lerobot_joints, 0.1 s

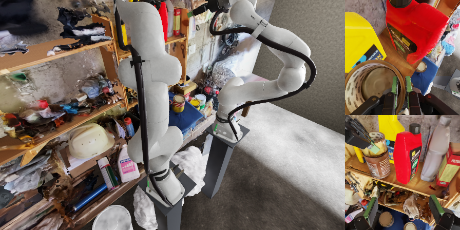R joints 13 -70 -3 -134 10 128 -11, 308 -230 744, 84 34 -42, 38 -93 0, 85. L joints -17 -4 -17 -69 -11 98 19, 458 -70 731, 34 -44 -83, -80 -60 -1, 12. Camera -425 614 976, 54 -52 -66, -69 -72 0
{"right_j1.pos": 13.2, "right_j2.pos": -69.9, "right_j3.pos": -2.7, "right_j4.pos": -133.8, "right_j5.pos": 9.8, "right_j6.pos": 128.0, "right_j7.pos": -10.7, "right_grip.pos": 99, "left_j1.pos": -17.2, "left_j2.pos": -3.6, "left_j3.pos": -16.7, "left_j4.pos": -68.9, "left_j5.pos": -10.9, "left_j6.pos": 97.6, "left_j7.pos": 19.2, "left_grip.pos": 14}

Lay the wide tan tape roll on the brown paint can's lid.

{"right_j1.pos": 13.2, "right_j2.pos": -69.9, "right_j3.pos": -2.7, "right_j4.pos": -133.8, "right_j5.pos": 9.8, "right_j6.pos": 128.0, "right_j7.pos": -10.7, "right_grip.pos": 100, "left_j1.pos": -17.2, "left_j2.pos": -3.4, "left_j3.pos": -16.7, "left_j4.pos": -68.7, "left_j5.pos": -10.4, "left_j6.pos": 97.1, "left_j7.pos": 19.1, "left_grip.pos": 0}
